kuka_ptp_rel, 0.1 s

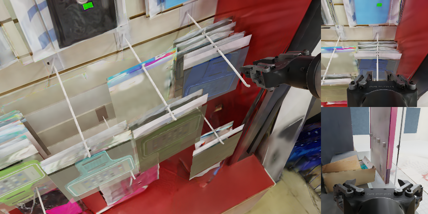R joints -105 58 71 134 43 -33 -23, 420 -340 693, 93 26 -27, 27 -96 -1, 102. L joints 106 -13 -68 -98 -105 34 -40, 520 654 628, 65 38 -66, 51 -86 1, 31. Camera 123 793 1071, 55 5 -83, 7 -100 -1

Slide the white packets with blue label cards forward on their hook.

L: PTP_REL {A1 -0.02, A2 0.08, A3 0.04, A4 -0.01, A5 -0.10, A6 -0.07, A7 -0.05}
L: GRIP(29.7)
